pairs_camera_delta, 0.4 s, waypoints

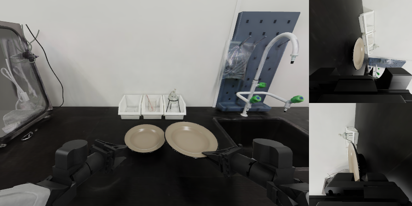R 191 195 464, -36 -4 93, 16 98 10, 5. L -120 198 487, 36 -9 93, 19 -97 -16, 48. Camera 512, 1 -90 -44

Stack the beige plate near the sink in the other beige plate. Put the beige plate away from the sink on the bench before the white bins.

R: position x=-51 y=-14 z=+26 rotation rx=-0.3 ry=-0.4 rz=-0.9 grip=-5 | L: position x=-25 y=+17 z=-55 rotation rx=-3.1 ry=-0.3 rz=+1.7 grip=-1
